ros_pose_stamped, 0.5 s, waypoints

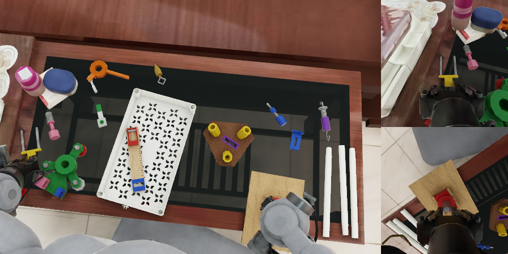R 321 -162 60, 24 -6 -97, 25 97 0, 20. L 163 518 12, 39 30 -87, 60 -80 0, 21. Camera 120 -5 1193, 26 12 -96, 43 -90 0
right_pose: {position: {x: 0.3208, y: -0.1624, z: 0.0598}, orientation: {x: 0.125, y: 0.984, z: -0.015, w: 0.125}}
right_gripper: {position: 0.0198}
left_pose: {position: {x: 0.1629, y: 0.5177, z: 0.0121}, orientation: {x: -0.917, y: -0.308, z: -0.241, w: 0.082}}
left_gripper: {position: 0.0214}

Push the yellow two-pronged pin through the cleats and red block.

right_pose: {position: {x: 0.3209, y: -0.1623, z: 0.0598}, orientation: {x: 0.126, y: 0.984, z: -0.016, w: 0.126}}
right_gripper: {position: 0.0000}
left_pose: {position: {x: 0.1926, y: 0.4903, z: 0.0684}, orientation: {x: -0.939, y: -0.253, z: -0.222, w: 0.073}}
left_gripper: {position: 0.0000}
